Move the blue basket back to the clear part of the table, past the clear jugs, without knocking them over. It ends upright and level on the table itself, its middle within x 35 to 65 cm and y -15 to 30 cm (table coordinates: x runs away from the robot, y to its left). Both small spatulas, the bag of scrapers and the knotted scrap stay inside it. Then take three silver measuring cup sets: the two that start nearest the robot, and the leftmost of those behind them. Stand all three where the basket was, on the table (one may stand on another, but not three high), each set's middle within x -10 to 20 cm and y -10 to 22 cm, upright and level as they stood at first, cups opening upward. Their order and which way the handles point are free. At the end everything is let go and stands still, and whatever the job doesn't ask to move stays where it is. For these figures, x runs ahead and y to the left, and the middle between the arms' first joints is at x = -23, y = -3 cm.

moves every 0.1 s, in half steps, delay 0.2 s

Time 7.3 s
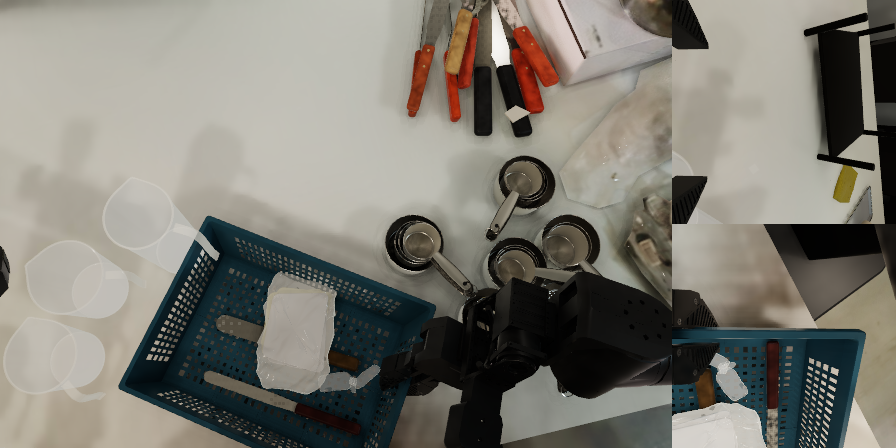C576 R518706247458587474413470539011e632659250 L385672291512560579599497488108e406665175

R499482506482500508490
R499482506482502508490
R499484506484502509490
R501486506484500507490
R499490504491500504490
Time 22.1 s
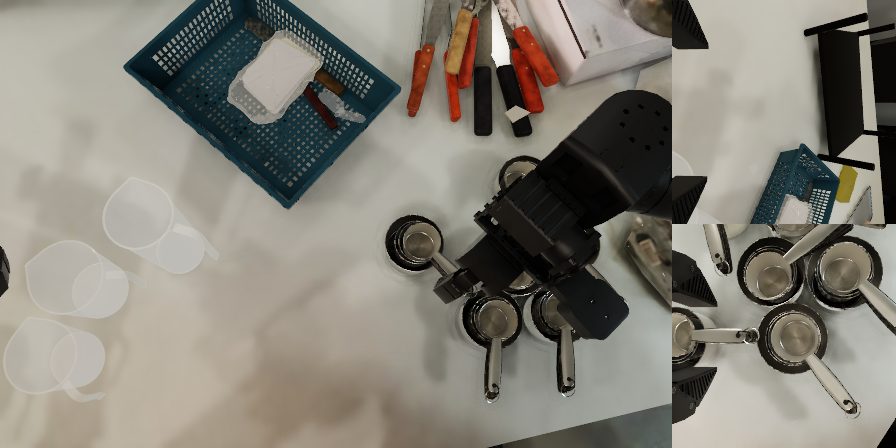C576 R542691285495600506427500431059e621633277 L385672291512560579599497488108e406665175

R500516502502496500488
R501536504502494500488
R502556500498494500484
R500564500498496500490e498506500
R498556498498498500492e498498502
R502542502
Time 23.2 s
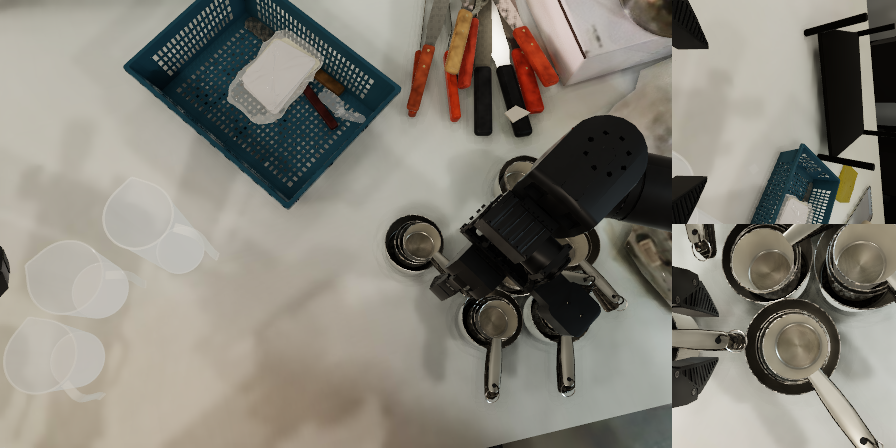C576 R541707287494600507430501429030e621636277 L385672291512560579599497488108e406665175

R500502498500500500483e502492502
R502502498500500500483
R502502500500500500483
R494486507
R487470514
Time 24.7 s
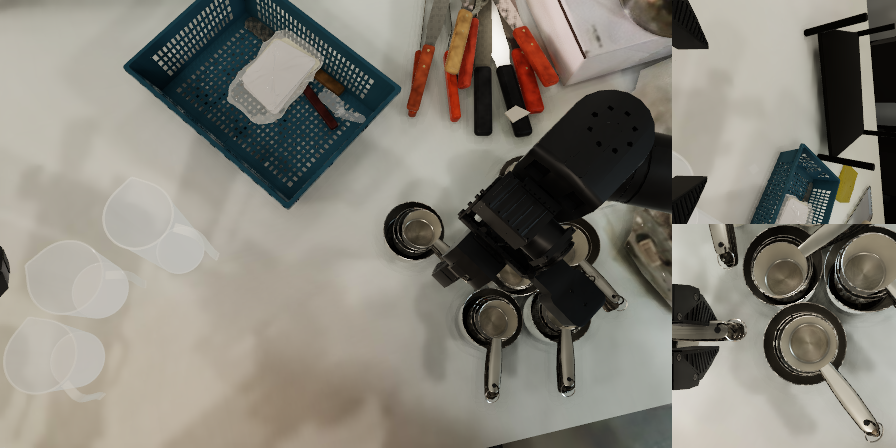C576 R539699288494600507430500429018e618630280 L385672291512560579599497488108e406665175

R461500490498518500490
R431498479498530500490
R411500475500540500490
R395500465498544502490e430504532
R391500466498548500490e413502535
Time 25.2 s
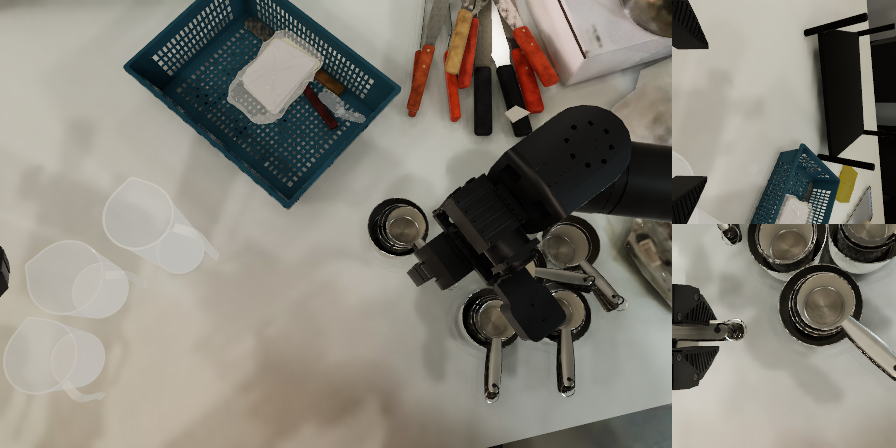C576 R526698286495600508415500447018e610631283 L385672291512560579599497488108e406665175

R388496470500548500490
R387498466500548500490
R388500462500550500490
R386500461500550500490e363494510
R387500464498548500490e359480501
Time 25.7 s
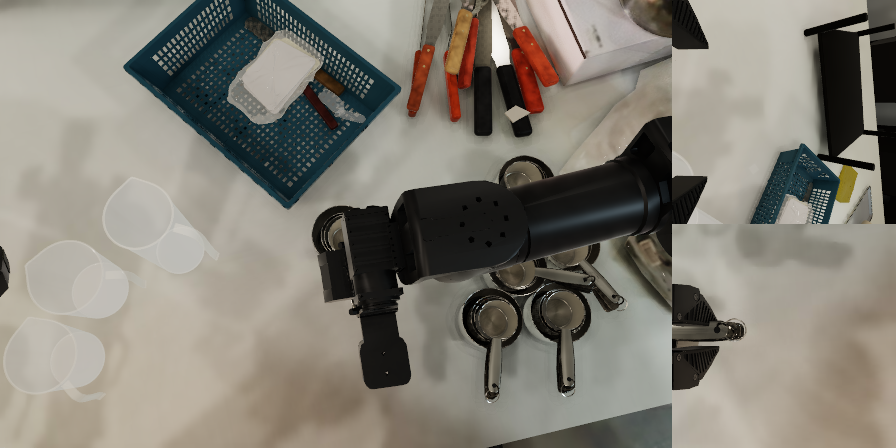C576 R501697280499600509401500489018e589634289 L385672291512560579599497488108e406665175

R391496475502546498490
R411510477502536500490
R429526479500528500490
R460542487498518500490e448492485
R481548492500506500490e473490492
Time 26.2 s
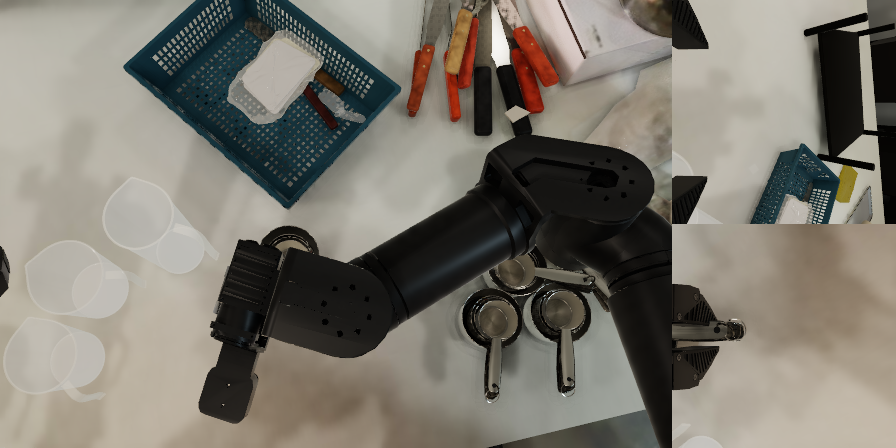C576 R474699273502600508405500532018e558633287 L385672291512560579599497488108e406665175

R499532504
R500522500
R498514498498500500527
R498508498498500500527
R499504496500500500524e496486501
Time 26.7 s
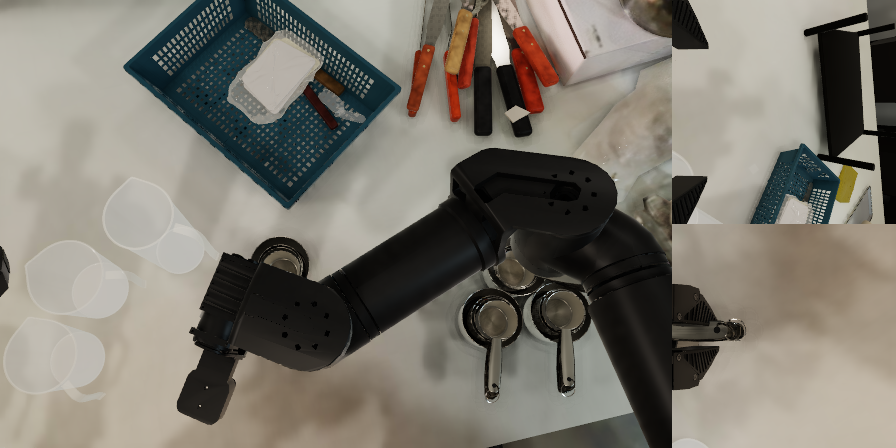C576 R471707273503600508406500535020e552633285 L385672291512560579599497488108e406665175

R499504496500500500510e496484501
hold
hold
hold
hold
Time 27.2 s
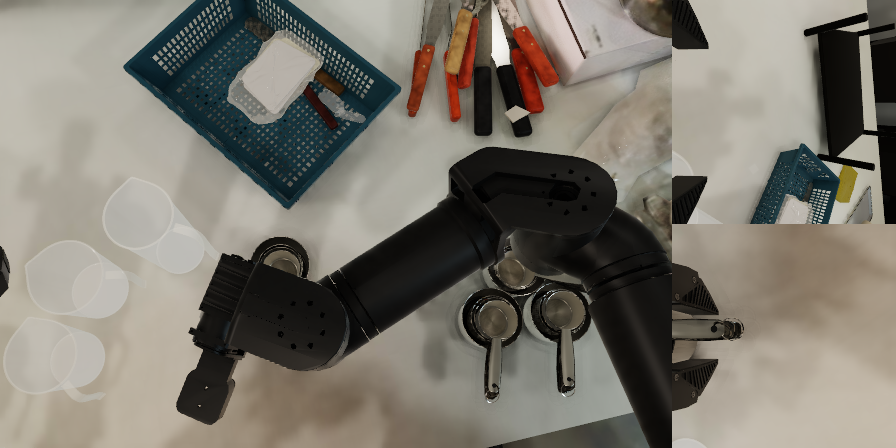C576 R471707272503600508406499535043e552632285 L385672291512560579599497488108e406665175

hold
hold
hold
hold
R500478498
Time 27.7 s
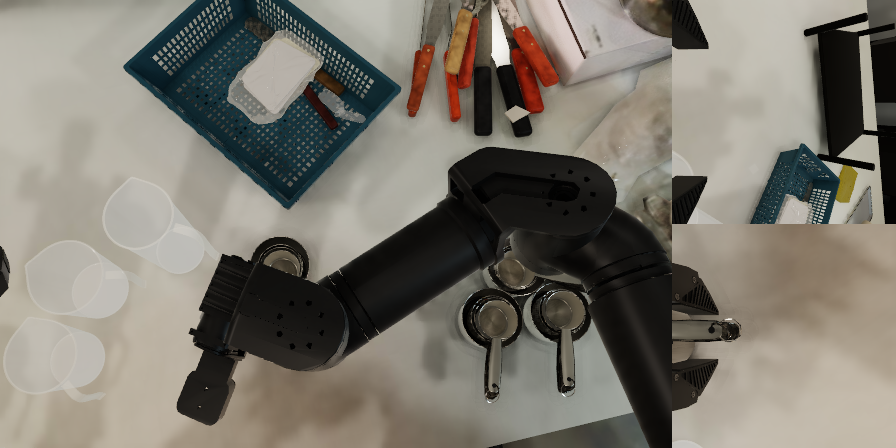C576 R471707272503600508406500535043e552631285 L385672291512560579599497488108e406665175

R500458498
R505430495498498502500
R514414491
R549432492493496505500e556452524
R580460488486494507500e596468529
R610482493482492506506
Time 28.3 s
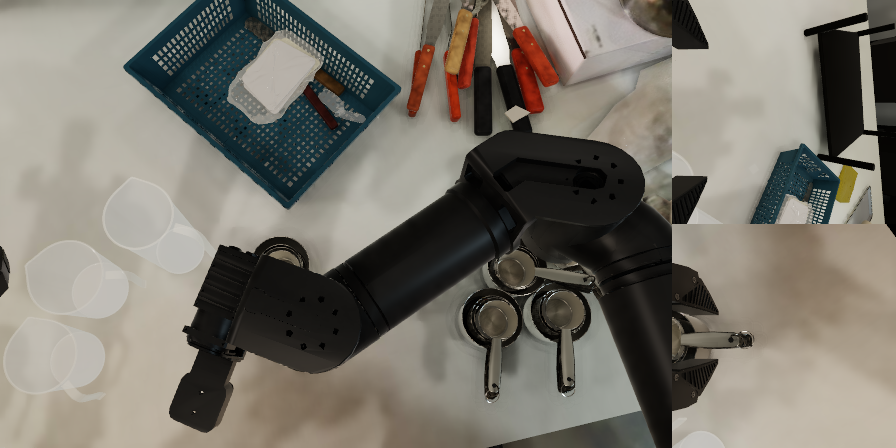C576 R474694270503600505406501534043e556626287 L385672291512560579599497488108e406665175

R624492485480490508506
R632500483478492508507
R631500481478492506505
R630500483476492505506
R630500483476492505500
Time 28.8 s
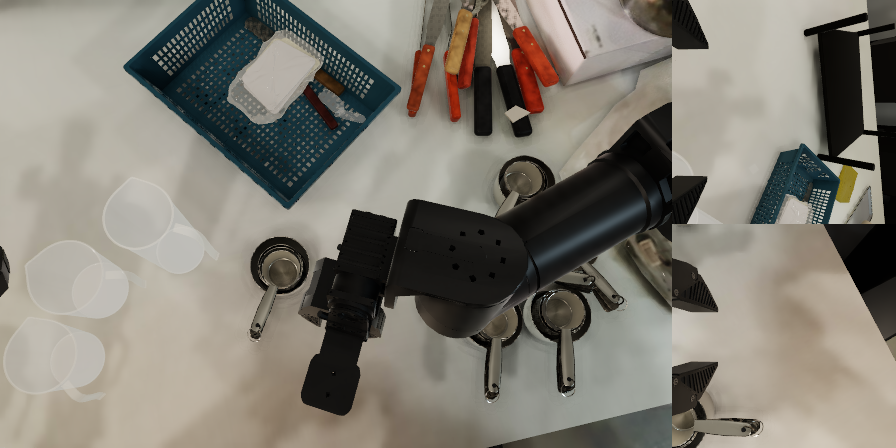C576 R507690266497599487403500525050e594625288 L385672291512560579599497488108e406665175

R632500485476492505505e651496424
R632500483477492503500
R625502488479494502505
R619502487481494502500
R594502491485498501500
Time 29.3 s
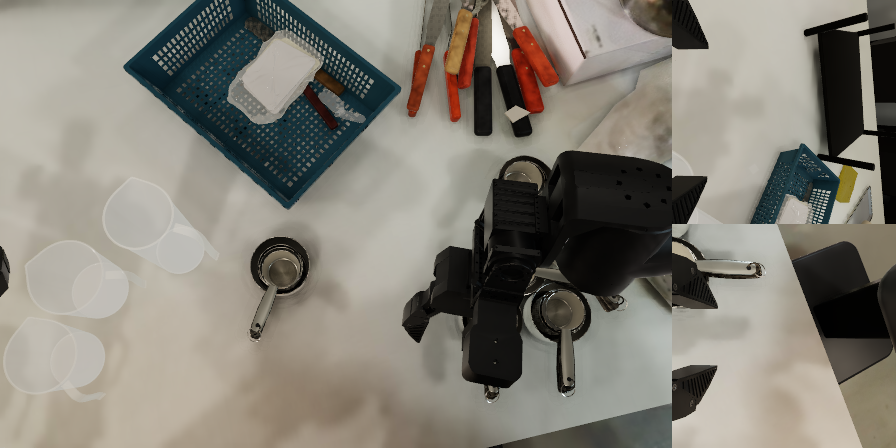C576 R540690261495594466401500515056e628625272 L385672291512560579599497488108e406665175

R571502493488500499500
R536502495492498500500
R513502499
hold
hold
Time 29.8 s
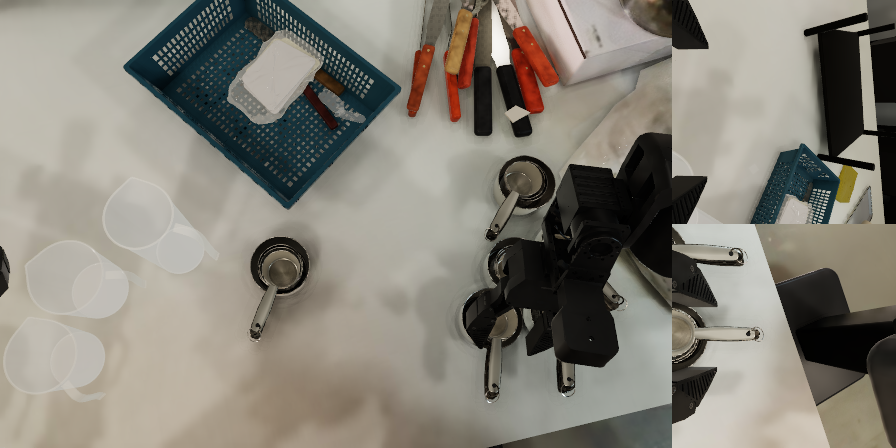C576 R554690260495591458401500513058e640624260 L385672291512560579599497488108e406665175

hold
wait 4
R502520490500500500489
R504538482502500500489
R504554472500500500484
R503562468498500500489
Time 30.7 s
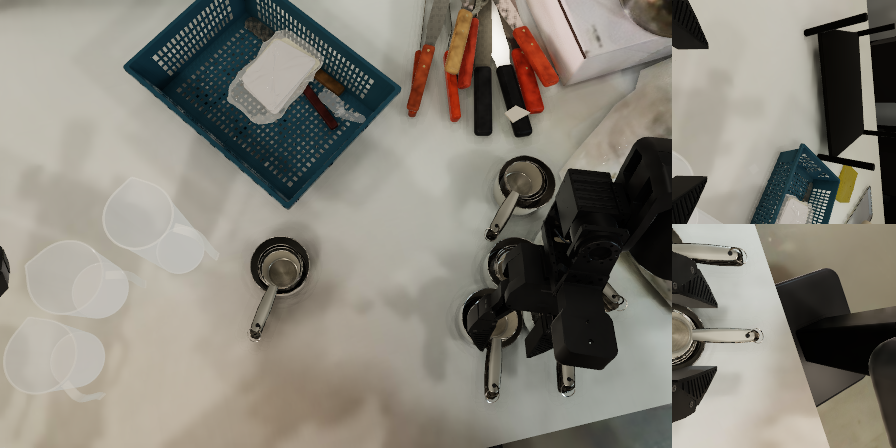C576 R555693258495591459401500513051e641624259 L385672291512560579599497488108e406665175

R501556467498500500492
R498546471
R498532481
R499522487
R497510495500500500460
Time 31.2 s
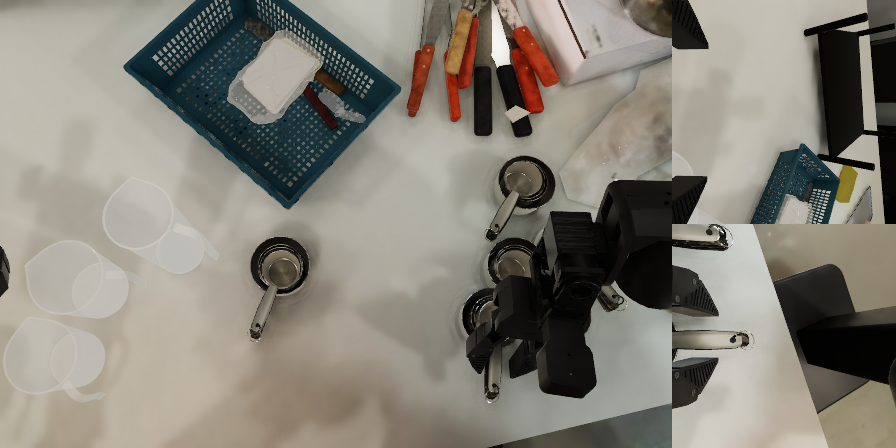C576 R555706252495591458401500513040e641627258 L385672291512560579599497488108e406665175

R498504498500500500460
R498500500500500500470
R498500502500502500483
R498500502500502500483
R500500502500500500483
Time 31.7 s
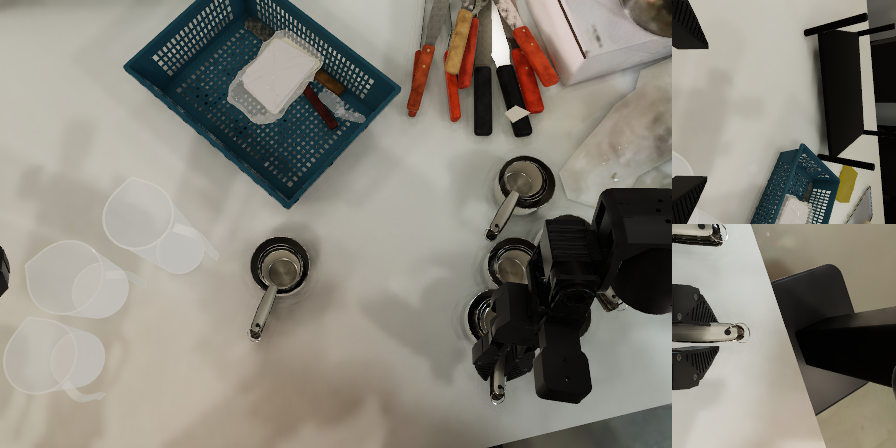C576 R555707251495591458401500513018e641628258 L385672291512560579599497488108e406665175

R493484492
R489470485
R490456490
R495452497
R497470503
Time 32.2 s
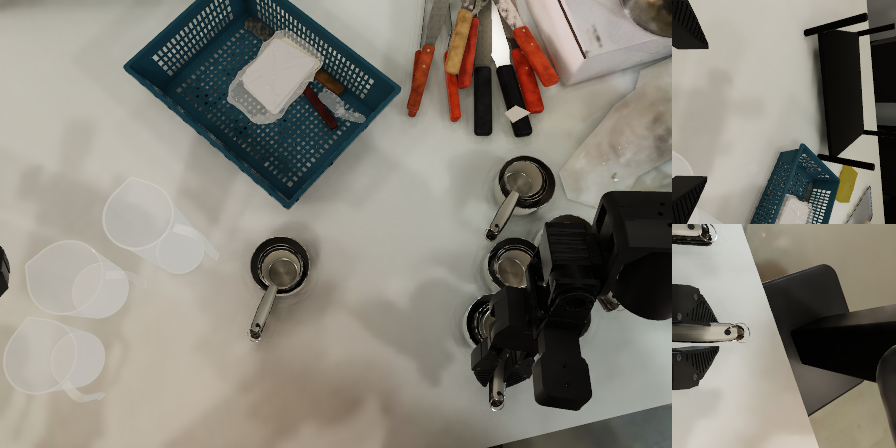C576 R553702248495590457401501513018e641627258 L385672291512560579599497488108e406665175

R499490504
hold
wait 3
R478498506502502500490
R457496509502504500490
R425494505500506502490
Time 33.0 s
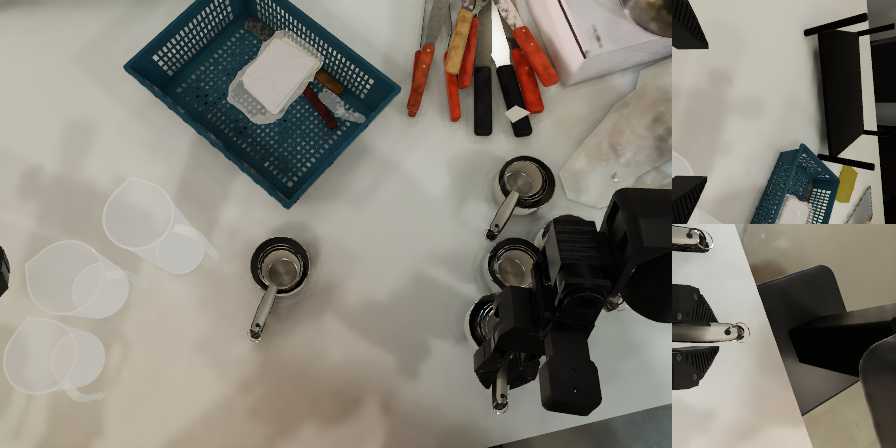C576 R552699249495591458401501514018e639627261 L385672291512560579599497488108e406665175

R405496504500508502490
R389496505502510502490
R380496505502510502490
R376494504500510502490
R374494504500510500490e382546555
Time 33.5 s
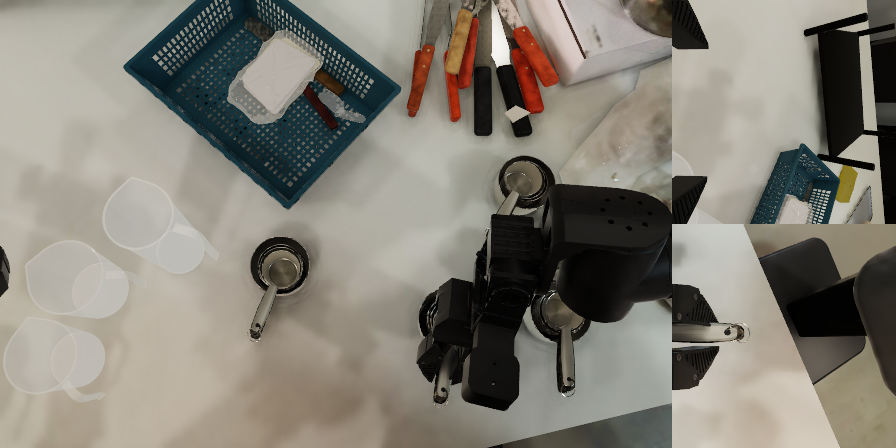C576 R531698250491591459403500523018e625631274 L385672291512560579599497488108e406665175

R374494504502510500490e378548544
R374496496497510503490
R394512500500508502490
R414528502500508500490
R449540497
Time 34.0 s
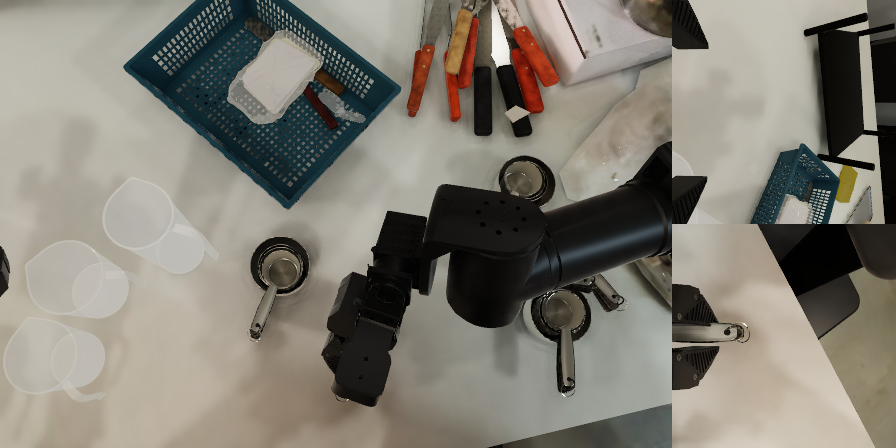C576 R498698252486591461406499533018e596641286 L385672291512560579599497488108e406665175

R478544497
R495536497e496526491
R497526495e500522492
R497512493498500502527
R498506498500500502527
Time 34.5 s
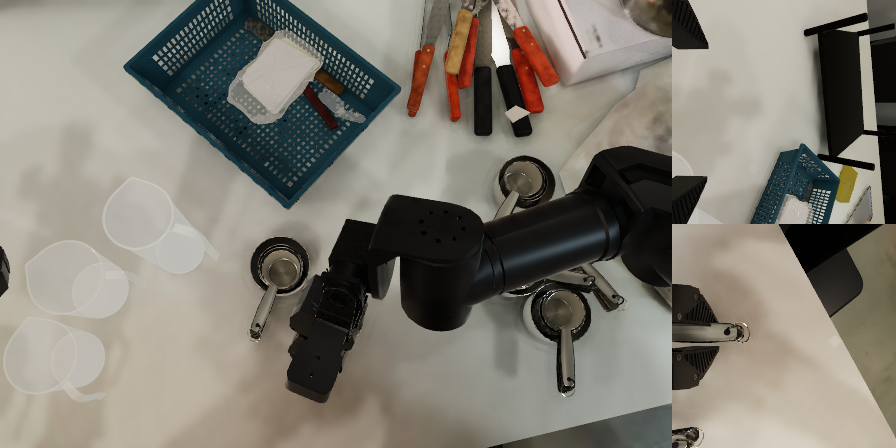C576 R491706252485591461406500535018e587645286 L385672291512560579599497488108e406665175

R500504500500500500524
R500502498498500500510
hold
hold
hold
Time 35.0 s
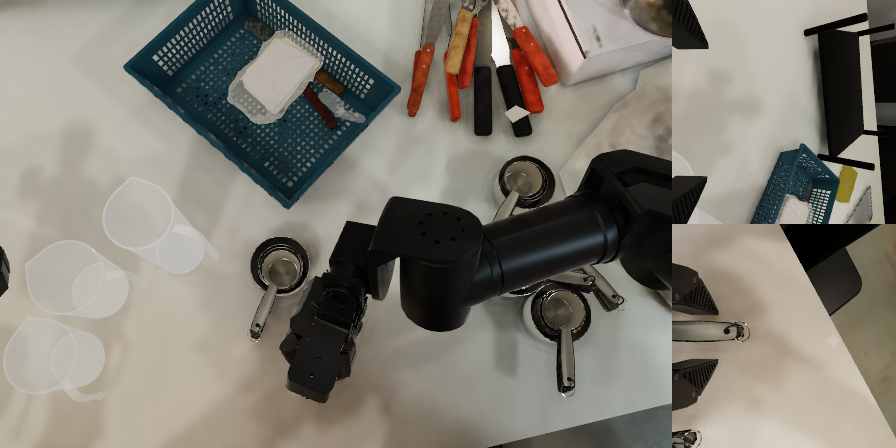C576 R491707252485591461406500535043e588645286 L385672291512560579599497488108e406665175

hold
R503482507
R507462516
R515432534
R526414540504498501500
R558432535508494502500
R589458523508492500500
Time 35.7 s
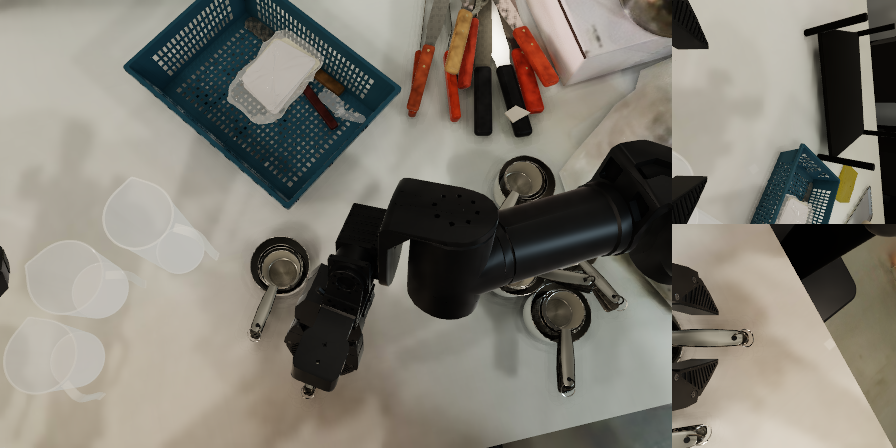C576 R495696256486590459406501534043e594642286 L385672291512560579599497488108e406665175

R618482511507490497506
R627492507508488500506
R632500504509488498507
R635502502507488497505
R633500502507488497506
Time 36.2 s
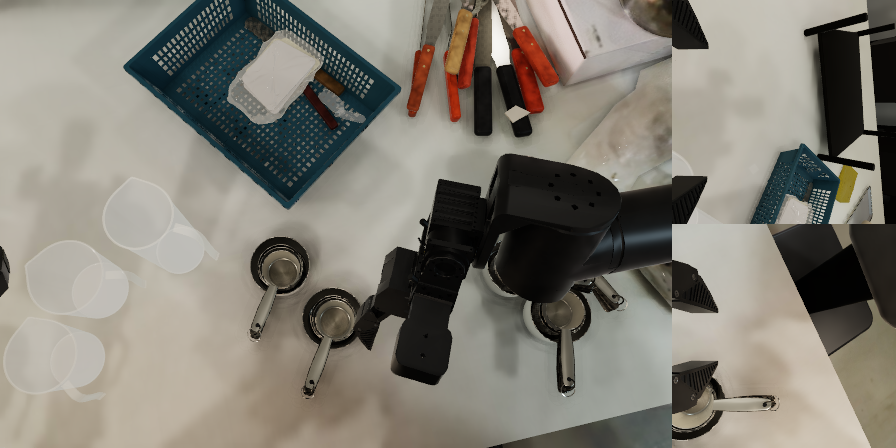C576 R524690259491593465403500524049e617633278 L385672291512560579599497488108e406665175

R635500502509490498500
R633500502509488498505
R635500500507488497500
R629500501507490497505
R622502503507492497500
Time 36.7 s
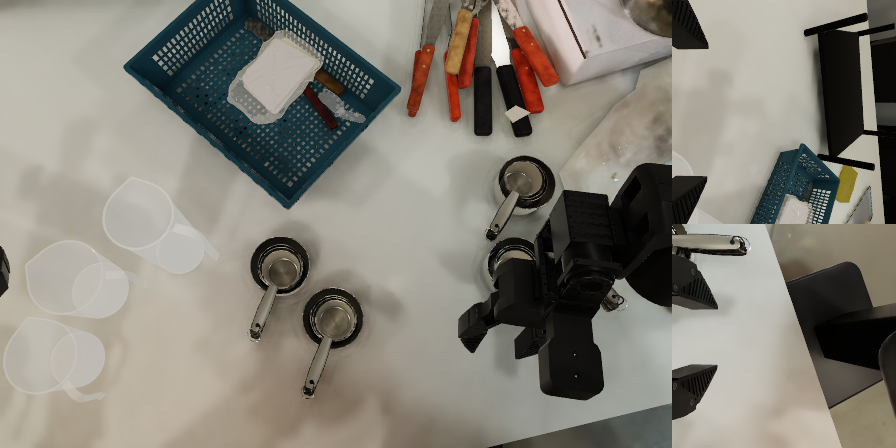C576 R554690259496595470401500511055e641624258 L385672291512560579599497488108e406665175

R596502502504494499500
R571500501502498498500
R535500501
R510502500e502484492
Re500488500
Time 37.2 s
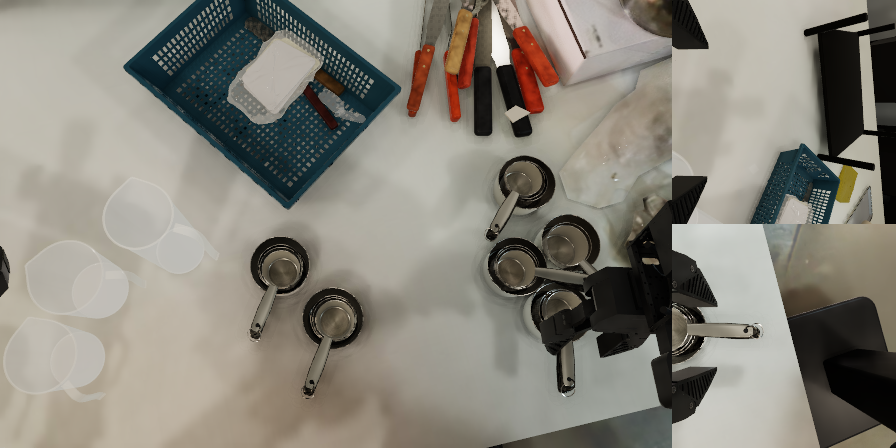C576 R579690259499597474400500505058e652615237 L385672291512560579599497488108e406665175

hold
hold
hold
hold
hold
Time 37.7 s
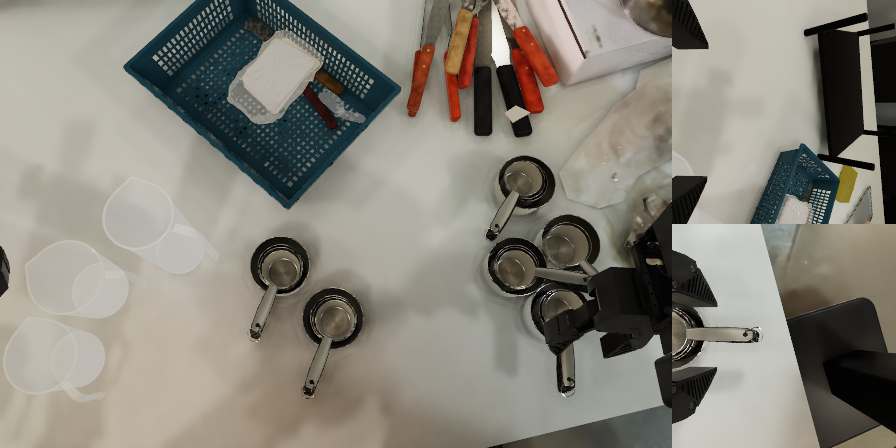C576 R579690259499596473400500505058e652613237 L385672291512560579599497488108e406665175

hold
hold
R503518495502500500489
R508536490502498500489
R508552481498498500484
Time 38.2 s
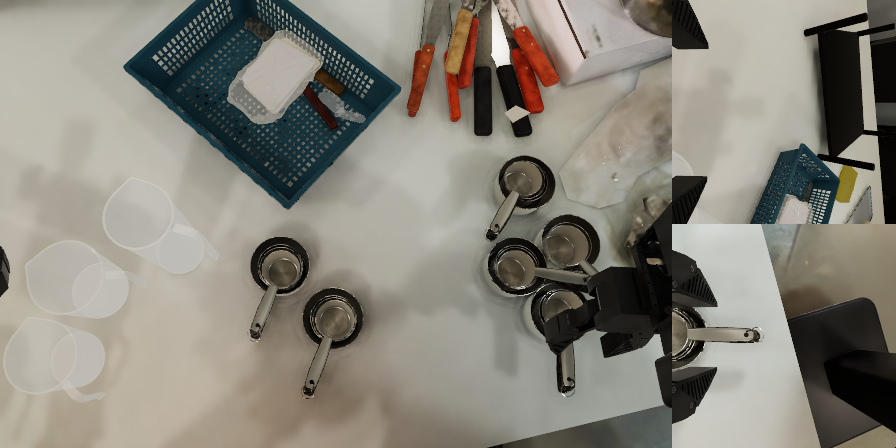C576 R579692259499597475400500505057e652613237 L385672291512560579599497488108e406665175

R505562478498500500489
R502556480498502500492
R500544482
R499530485
R498520489
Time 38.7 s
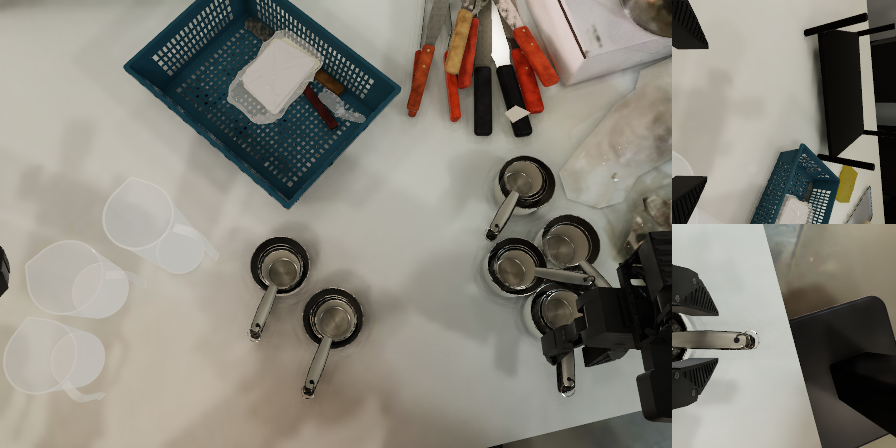C576 R580705256499597476400500505040e652614236 L385672291512560579599497488108e406665175

R499510496498500502460
R498504498498500502460
R500502498500500500470
R500500498500500500483
R498500498500500500483
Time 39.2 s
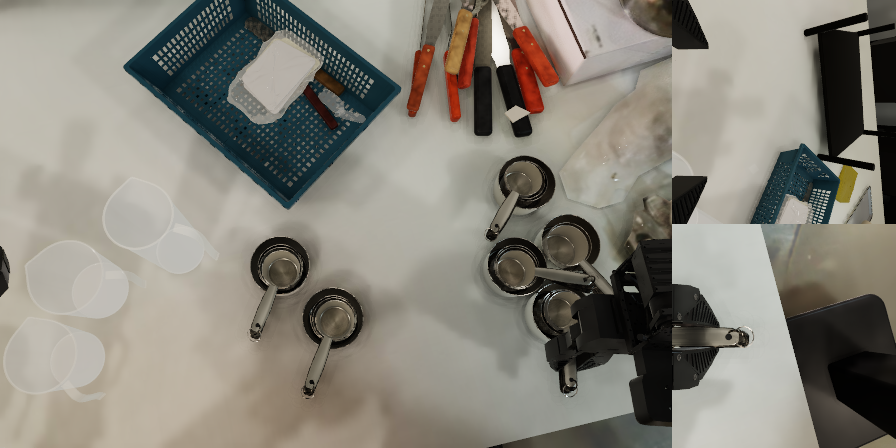C576 R580707255499597475400500504018e652614237 L385672291512560579599497488108e406665175

R498500500500500500483
R500484490
R500470482
R501458488
R499452496
R500470502
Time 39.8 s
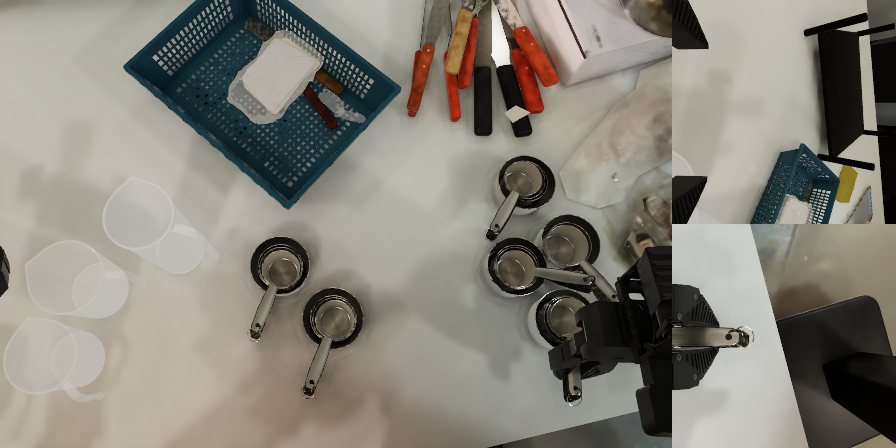C576 R580703252499596474400500504018e652613235 L385672291512560579599497488108e406665175

R499490504
hold
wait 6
R480500496498502500490
R459500491498506498490
R426498482498508500490
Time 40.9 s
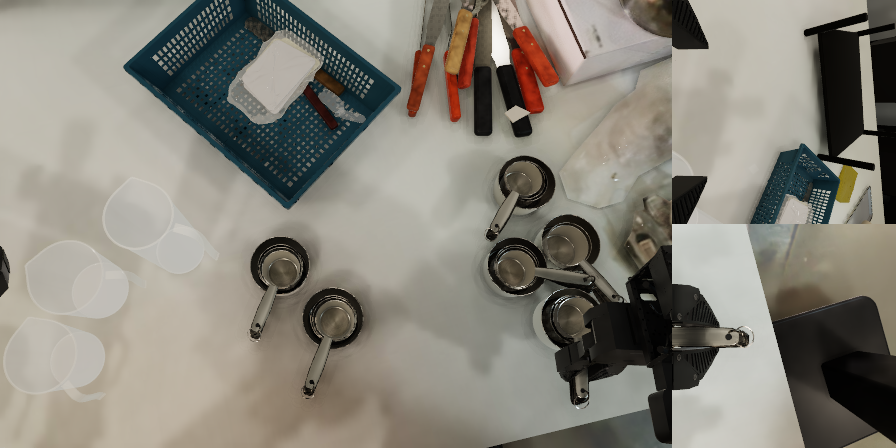C576 R579699251499597475400500505018e652613235 L385672291512560579599497488108e406665175

R409498475500508502490
R393498467500510502490
R385496465500510502490
R381496462499510504490
R381496464500510502490
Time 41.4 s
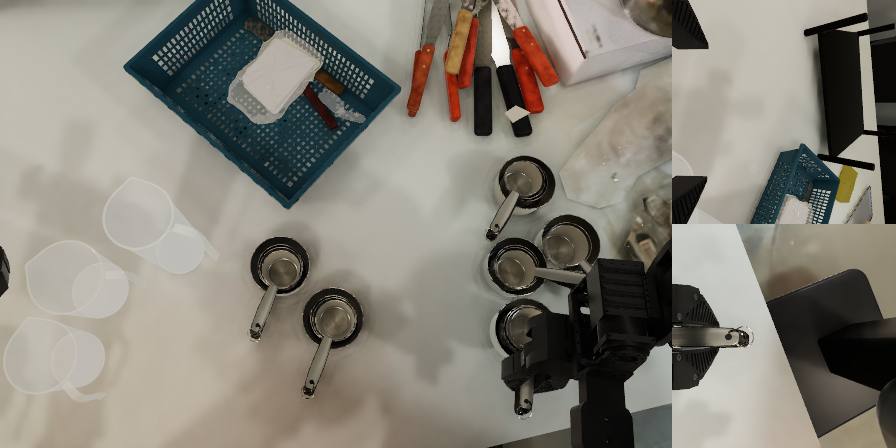C576 R556698246497597475401501517018e643625251 L385672291512560579599497488108e406665175

R382496460498510502490e364610612
R378494458497508503490e340594599
R381496454497510503490
R384498461500510500490
R403514467500508500490
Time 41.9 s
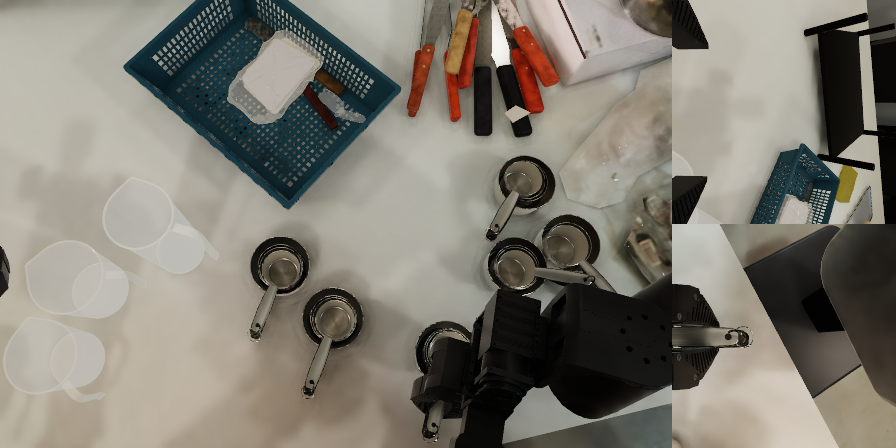C576 R526698238492597475405500530018e613645276 L385672291512560579599497488108e406665175

R420530475500506500490e391504524
R456540485e447500509
R482542498
R497534497
R501524496
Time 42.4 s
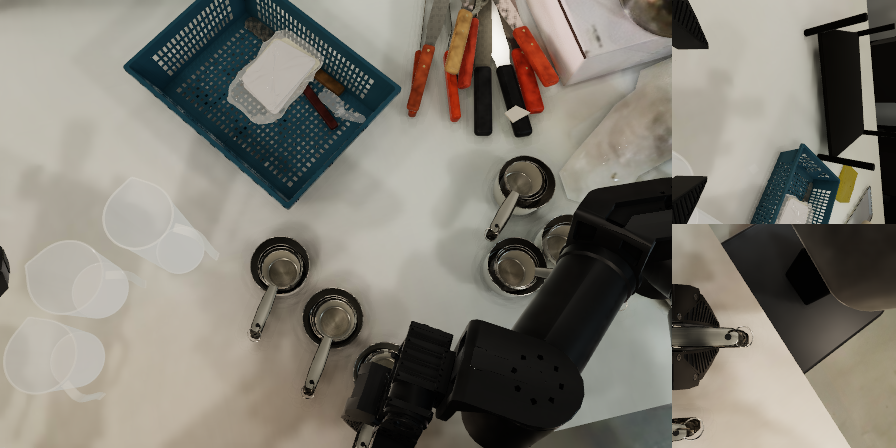C576 R509704234491597476406500534018e588650284 L385672291512560579599497488108e406665175

R500514498500500500527
R500508498500502500527
R500504498498502500524
R501504496498500500510
Re501492504
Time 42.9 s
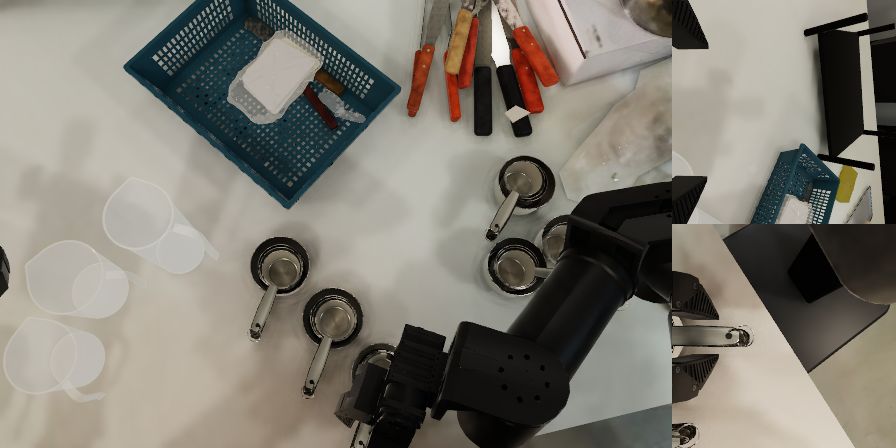C576 R509707233491597476406500535041e588651283 L385672291512560579599497488108e406665175

Re499492504
hold
hold
hold
hold
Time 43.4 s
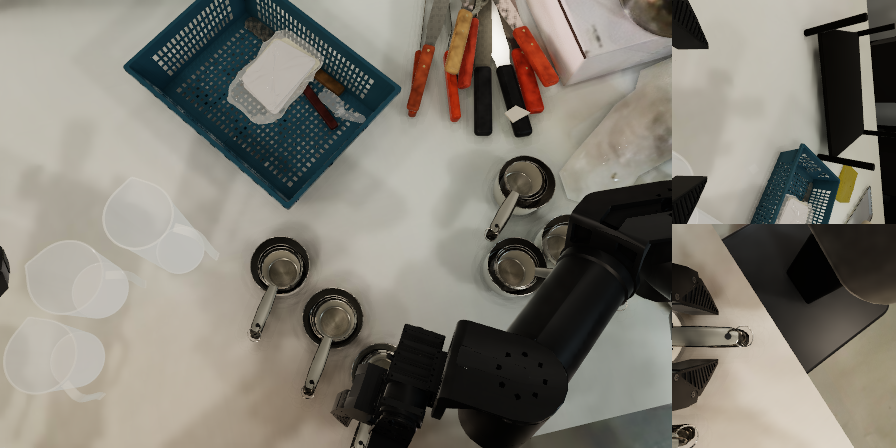C576 R509707233491597476406500535043e588650284 L385672291512560579599497488108e406665175

R501478506
R503456513
R506420530
R511396543
R513410583
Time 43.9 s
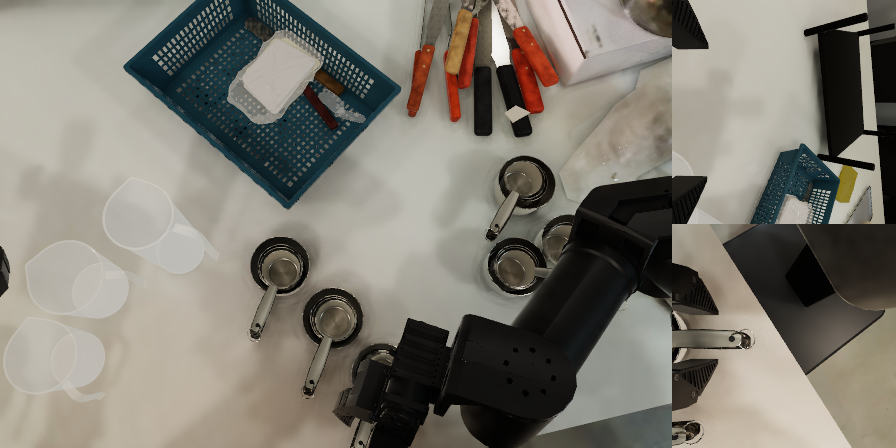C576 R511699235493596474406502534043e591647285 L385672291512560579599497488108e406665175

R519434610e592436499
R528456627502504502500e600434491
R527464633
R523478601
R518486571502502500500
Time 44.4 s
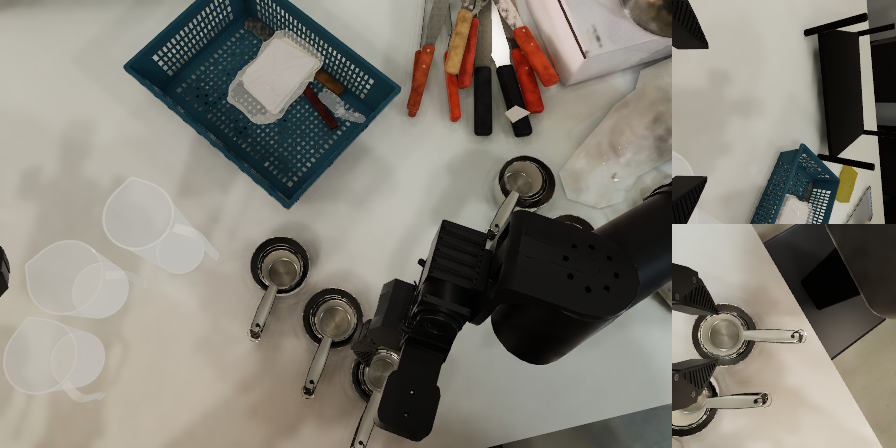C576 R517684260492596475406500533043e605635285 L385672291512560579599497488108e406665175

R509492535e516472499
R501496513e508474502
R501496504
hold
hold
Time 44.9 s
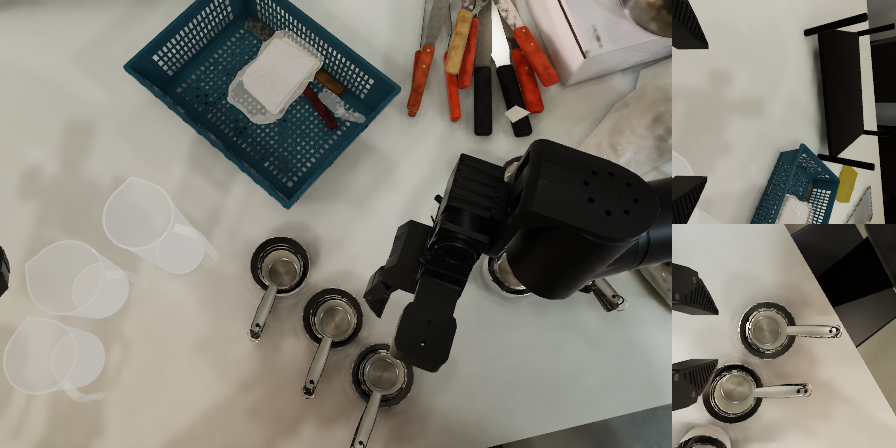C576 R519682268492597476406500534043e611631283 L385672291512560579599497488108e406665175

hold
hold
hold
hold
hold
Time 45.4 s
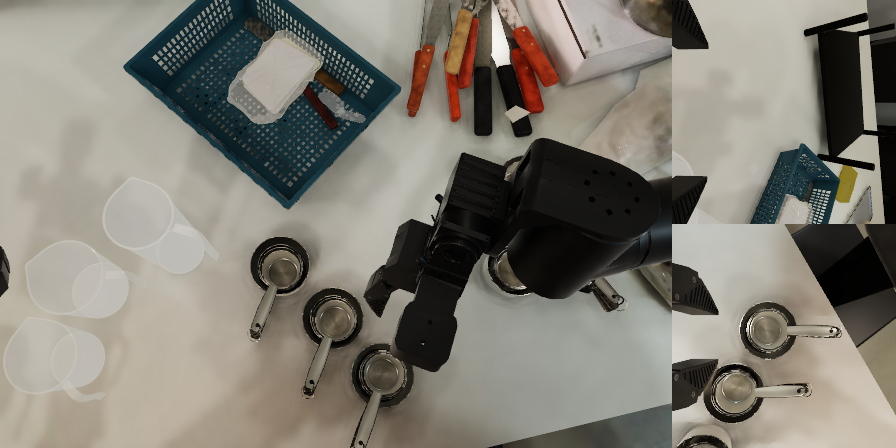C576 R519682269491597476406500534043e612630283 L385672291512560579599497488108e406665175

hold
hold
hold
hold
hold
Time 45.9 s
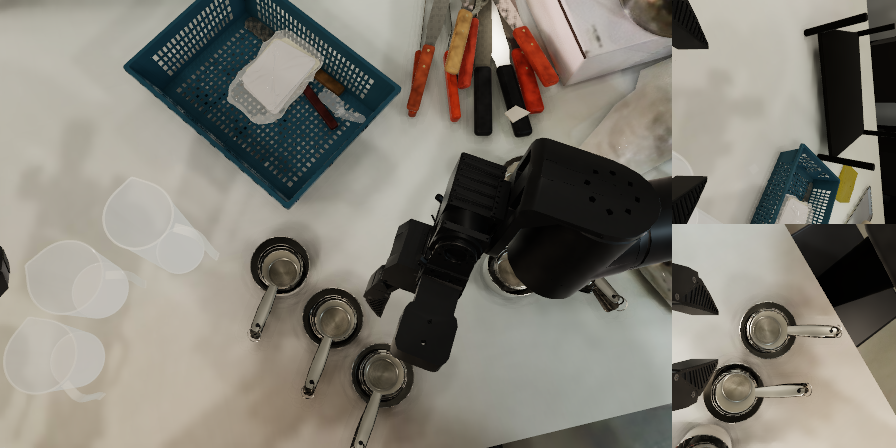C576 R519682269491597476406500534043e612630283 L385672291512560579599497488108e406665175

hold
hold
hold
hold
hold
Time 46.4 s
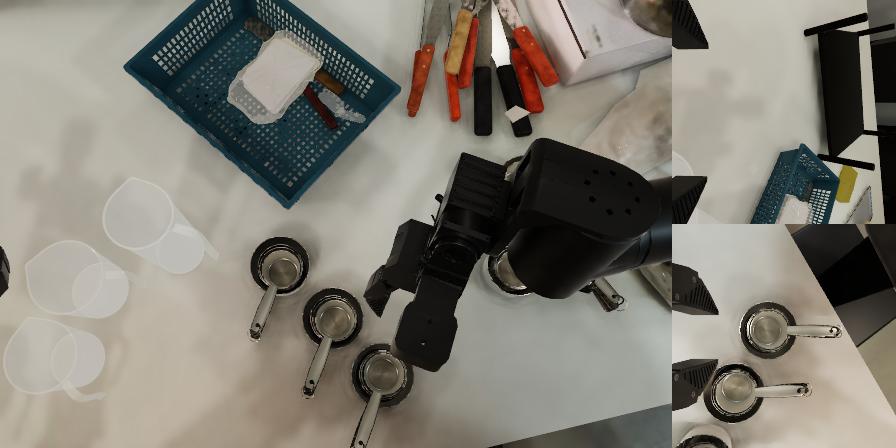C576 R519682269491597476406500534043e612630283 L385672291512560579599497488108e406665175

done
